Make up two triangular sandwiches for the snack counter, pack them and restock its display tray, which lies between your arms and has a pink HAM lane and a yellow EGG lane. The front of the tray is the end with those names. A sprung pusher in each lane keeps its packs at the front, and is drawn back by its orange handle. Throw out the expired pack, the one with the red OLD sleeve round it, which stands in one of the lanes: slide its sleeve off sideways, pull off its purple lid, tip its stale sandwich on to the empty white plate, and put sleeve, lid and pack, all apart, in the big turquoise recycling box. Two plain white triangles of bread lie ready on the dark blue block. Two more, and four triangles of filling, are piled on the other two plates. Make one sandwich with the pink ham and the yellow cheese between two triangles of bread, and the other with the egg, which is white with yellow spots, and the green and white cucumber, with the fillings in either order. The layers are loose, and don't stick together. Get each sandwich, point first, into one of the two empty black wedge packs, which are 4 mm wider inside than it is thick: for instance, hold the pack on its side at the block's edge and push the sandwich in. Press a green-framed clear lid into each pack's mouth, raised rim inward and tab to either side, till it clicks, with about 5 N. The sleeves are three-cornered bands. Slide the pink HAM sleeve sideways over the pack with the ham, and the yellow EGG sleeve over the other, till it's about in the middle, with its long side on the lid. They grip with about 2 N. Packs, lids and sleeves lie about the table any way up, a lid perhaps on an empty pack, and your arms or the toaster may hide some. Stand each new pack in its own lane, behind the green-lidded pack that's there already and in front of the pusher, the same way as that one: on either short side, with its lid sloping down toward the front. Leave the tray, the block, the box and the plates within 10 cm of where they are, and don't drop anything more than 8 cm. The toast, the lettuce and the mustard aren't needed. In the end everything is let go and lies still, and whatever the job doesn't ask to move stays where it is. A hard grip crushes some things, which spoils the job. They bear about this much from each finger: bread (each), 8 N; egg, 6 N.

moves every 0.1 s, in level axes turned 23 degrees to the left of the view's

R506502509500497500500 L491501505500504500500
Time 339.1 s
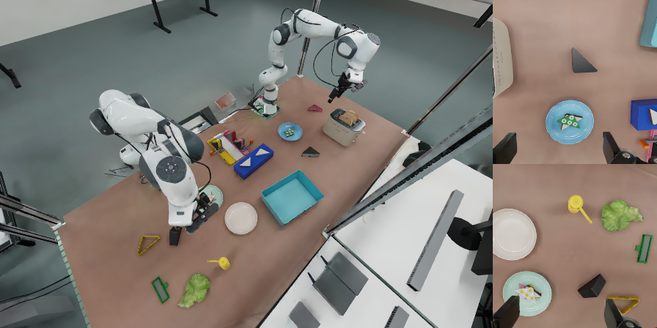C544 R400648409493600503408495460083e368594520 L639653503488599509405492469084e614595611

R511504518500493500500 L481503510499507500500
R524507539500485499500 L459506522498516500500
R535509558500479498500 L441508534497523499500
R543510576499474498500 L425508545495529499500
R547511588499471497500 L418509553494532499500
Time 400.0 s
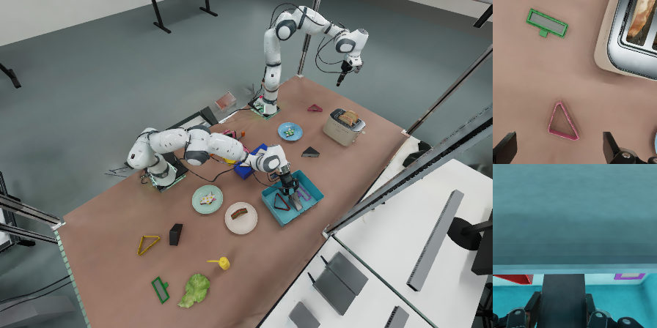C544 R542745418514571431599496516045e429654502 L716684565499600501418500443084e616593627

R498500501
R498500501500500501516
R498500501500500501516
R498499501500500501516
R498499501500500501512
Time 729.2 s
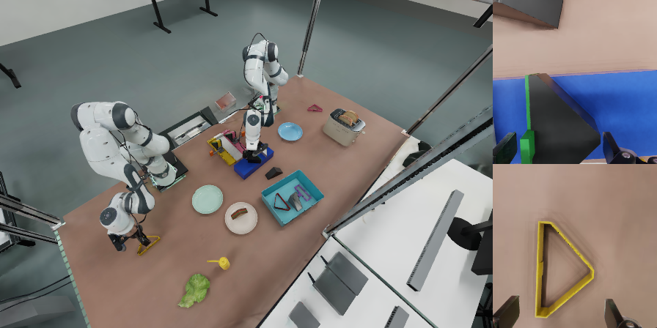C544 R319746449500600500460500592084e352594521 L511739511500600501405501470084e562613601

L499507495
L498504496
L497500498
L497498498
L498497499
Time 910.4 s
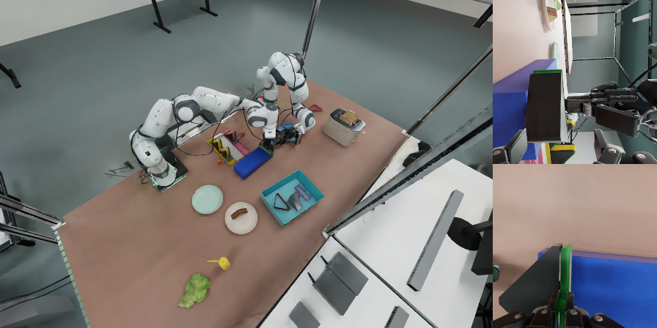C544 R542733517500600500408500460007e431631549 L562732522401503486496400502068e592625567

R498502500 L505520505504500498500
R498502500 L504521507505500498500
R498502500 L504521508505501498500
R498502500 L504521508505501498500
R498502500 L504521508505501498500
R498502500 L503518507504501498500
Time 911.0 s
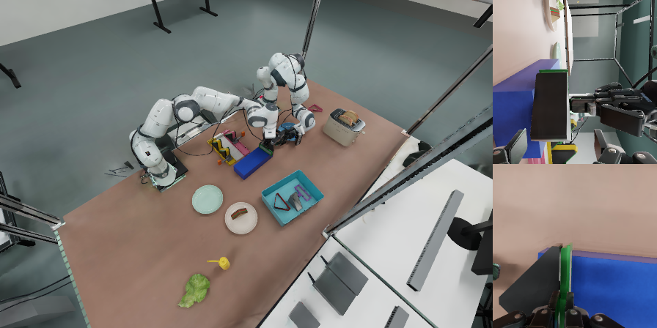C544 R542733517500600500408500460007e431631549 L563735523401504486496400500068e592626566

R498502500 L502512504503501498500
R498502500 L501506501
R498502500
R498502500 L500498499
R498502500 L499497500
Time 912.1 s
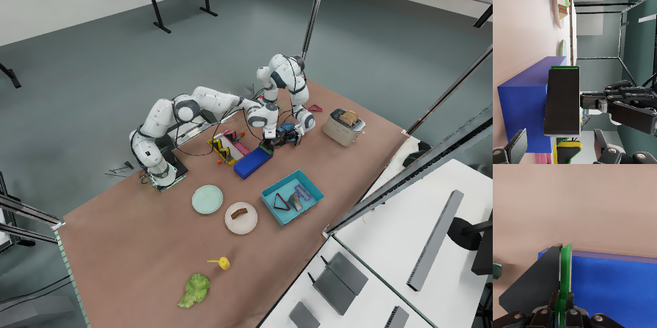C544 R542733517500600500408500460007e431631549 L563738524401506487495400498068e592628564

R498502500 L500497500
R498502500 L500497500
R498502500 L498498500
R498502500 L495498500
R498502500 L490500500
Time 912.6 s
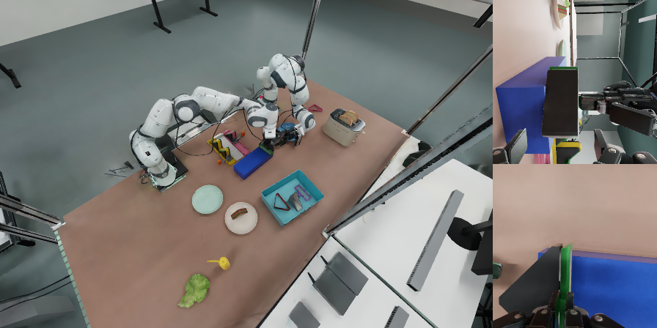C544 R542733517500600500408500460007e431631549 L563738524401506487495400498068e592628565

R498502500 L485502500
R498502500 L481503500
R498501500 L478504499
R496500499 L478504497
R495499499 L480503495499497500500
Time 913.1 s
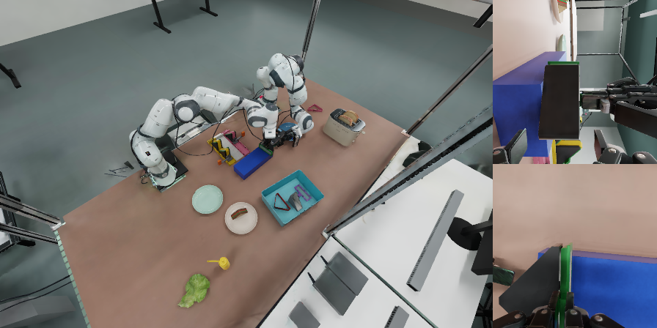C544 R542733517500600500408500460007e430630549 L557738524401506490494400498068e590627565

R493498498501499499493 L482503495499497500500
R491496497 L485502495499496500500
R489494498502498497493 L488502495500496500500
R488491499503497495493 L489501495500496500500
R487489501504495493493 L492501496500496500500
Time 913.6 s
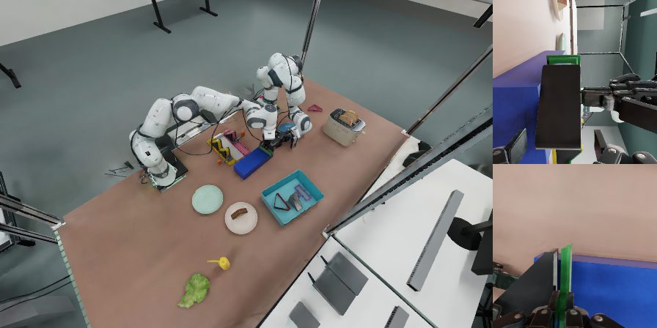C544 R540733515502600499409502460007e429628549 L553739524401506490494400499068e589627566

R487487505505495492493 L493501496500496501500
R488485510507495491493 L495501496500496501500
R489482514508495490493 L496501496500496501500
R491480517509495490493 L496501496500496500500
R492478518510495489493 L496501496500496500500
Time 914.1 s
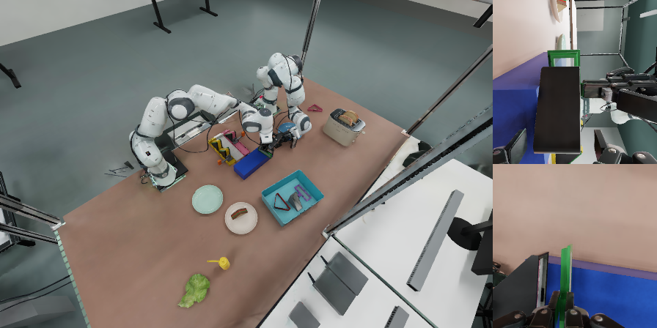C544 R537733512509600501411509455007e425622548 L553738523401506489494400498068e588627566

R495477518509496490493 L496502498500497500460
R498477518509497491493 L497502501500498500460
R500478517508498493493 L499501501500499500460
R503480516507498494493 L500500500499499500460
R504481515507499495493 L501500500499500500460
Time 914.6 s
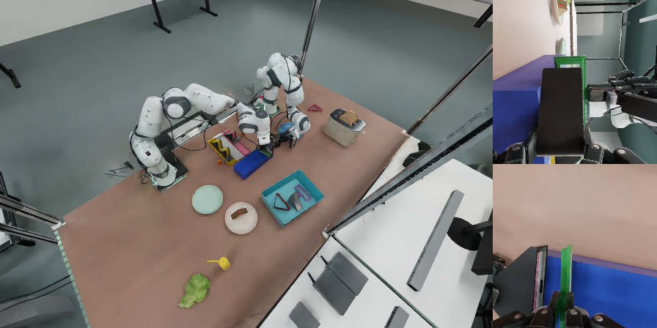C544 R534732513513599504413513453007e421618548 L552739523401506487495400498044e587627567

R506482515506499495493 L501499500499500500460
R506483515506499495493 L501498500499500500460
R505484512505499495493 L501496500
R502488508504499497493 L501493500
R500493503 L501490500
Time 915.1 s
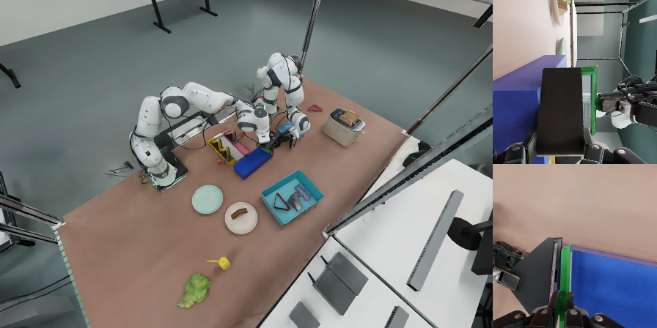C544 R536727516518598509414520453007e420616547 L552739523401506486494400498044e587626567

R499499500 L501488500
R499503499 L501487500
R500504499 L501489501
R501504500 L501492501
R502502500 L500494502
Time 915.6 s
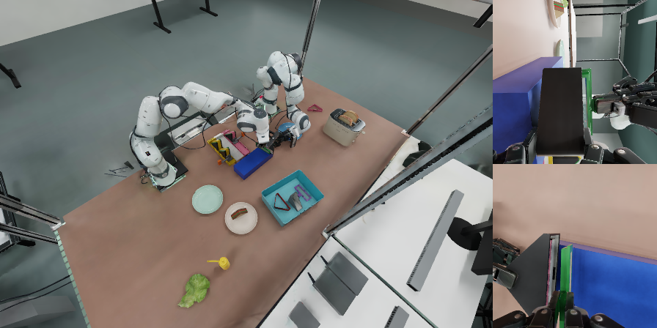C544 R535727517518598510414520453007e419615547 L552737522401506485495400499044e588624568

R503502499 L500495502
R503502498 L501495502
R503502498 L501495501
R503501498 L501495501
R503501498 L500496501
R503501498 L500497502
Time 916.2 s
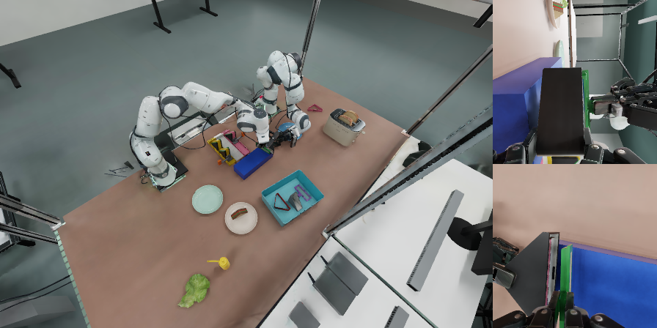C544 R535727517518598510414520453007e419615547 L552736522401506485494400499044e588624569

R503501498 L500499503
R503501498 L501500503
R503500499 L501500502
R502500499
hold
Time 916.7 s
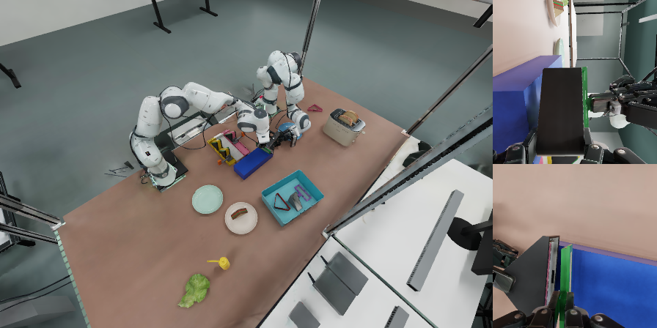C544 R536727517518598509414520453007e419616547 L552735523401506486494400499044e588624569

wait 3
R500500500
R500500500499501500493
R501501501
R502502502497501499493
R504503502496501499493
R505503503495501499493
R505504503495501499493
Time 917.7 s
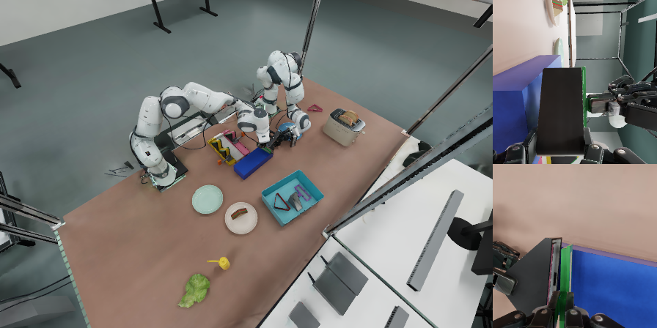C544 R537728517519598508414520453007e420616547 L552735523401506487495400499044e588624569

R505503502496501499493
R505502501496501499493
R505501500497501500493
R505500500497501500493
R505500500497501500493
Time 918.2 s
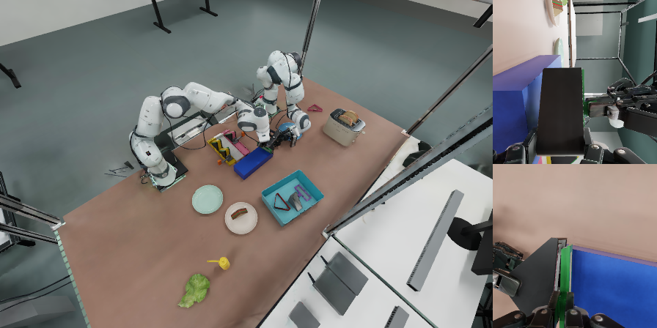C544 R538728518519598507414520452007e421617548 L552735523401506487495400499044e588624569

R505500499497501500493
R504500498
R504501496
R503501495
R503501495498502501493
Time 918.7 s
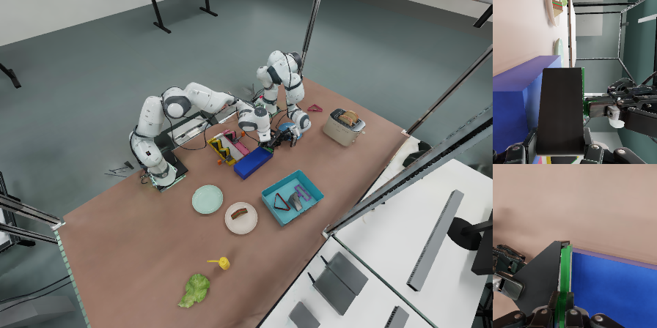C544 R540729517520598506414520452007e422618548 L552735523401505486495400499044e588624569

R503500495498503501493
R503500496499504501493
R502500498499504501493
R502500499499504501493
R501500500499504501493
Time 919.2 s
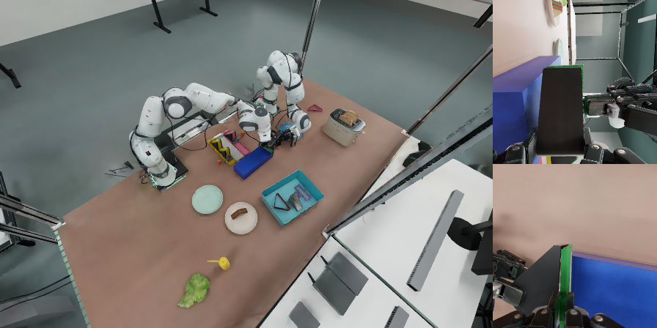C544 R541729516520598505413520456007e422619549 L552735523401505486495400499044e588624569

R501500500499504501493
R500500500499503501493 L499501501
L499501501
L499501501
L499501501
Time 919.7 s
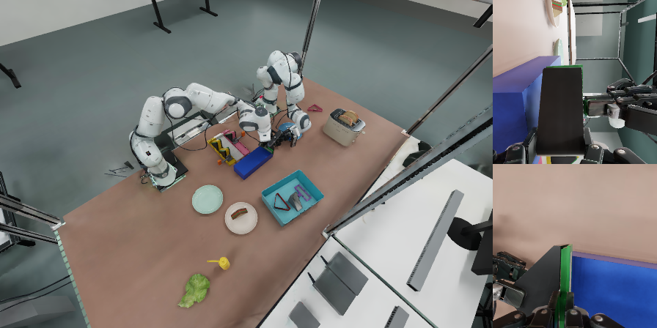C544 R541729517520598505412520458007e422619549 L552735522401505486495400499044e588624569

L499501501
L499501501
hold
hold
hold
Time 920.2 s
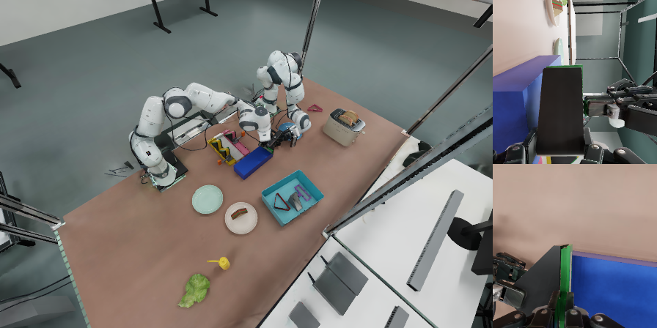C544 R541729517520598505411520459007e423619549 L552735523401505487495400499044e588624569

hold
hold
hold
hold
hold
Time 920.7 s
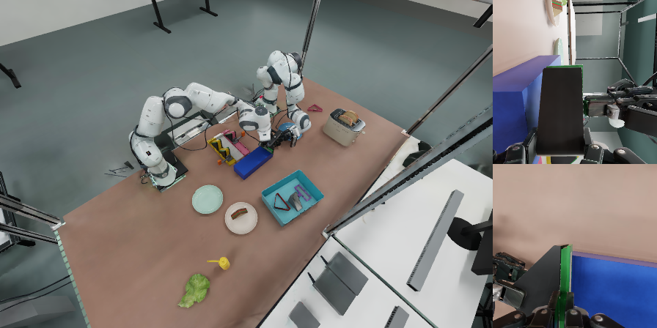C544 R541729517519598504411519458007e423620549 L552735523401505487495400499044e588624569

hold
R500501499
R500502499
R501503499
R501505499
R501506499
R501507500
R501508500
R501508500
R502506500
R502505501
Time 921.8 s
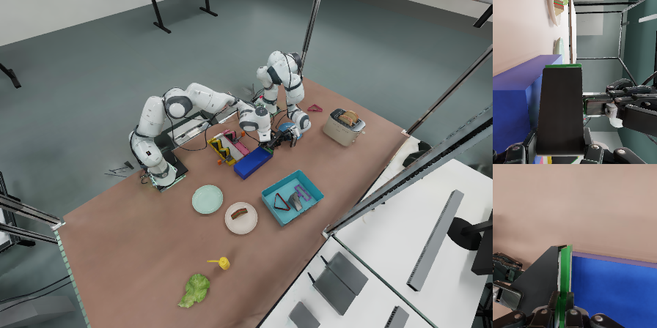C544 R541730517519598504411518458007e423620550 L552736523401506487495400498044e588624568

R503504502500500500493 L499498499
R503504502499500501493 L499498499
R504504503499500502493 L499498499
R504503504498500503493 L499498499
R505503505498499504493 L499498499
R505502505498499504493 L499498499
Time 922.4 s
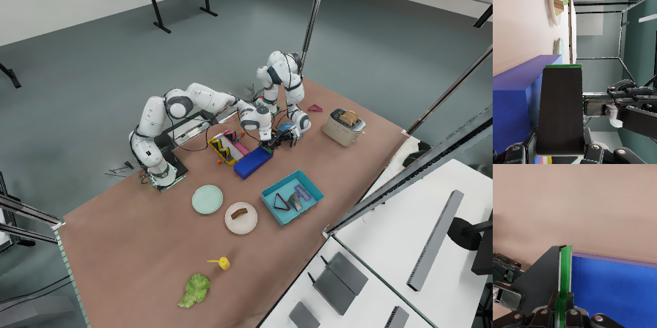C544 R541730517515599502411515457007e424621550 L552736523401506487495400498044e588624568

R506502506498499504493 L499498499
R506502506498500505493 L499498499
R506501506498500505493 L499498499
R506501507498500505493
R507501507498500504493
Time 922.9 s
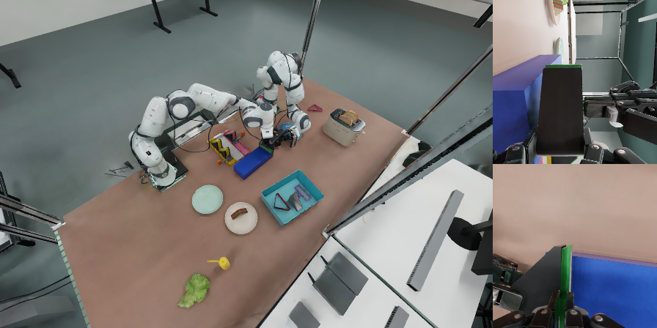C544 R542730517509600499410507457007e426624551 L552736523401505487495400498044e588624568

R507501507498500503493
R508501507
R508500507
R508500507
R507500507
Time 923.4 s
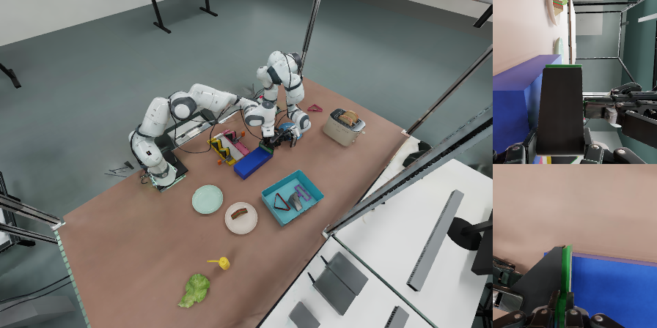C544 R542730517505600497410504457007e428626551 L552736523401505487495400498044e588624568

R507500507500500499493
R507500507
R507500507
R507500507
R507500507
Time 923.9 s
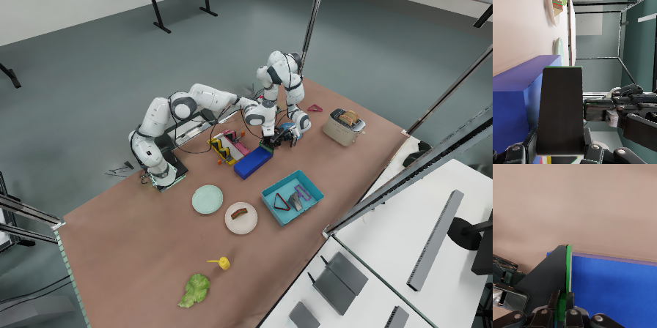C544 R543730518506600496410503457007e428627551 L552735523401505487495400499044e588624569

R504501505
R503501504
R502501504
R502501504
R502501504
R502501504
R502501504
R502501504
R502501504
R502501504
R502501504
R501501503
R501501503
R500500503502500499523
R500500502502500499523
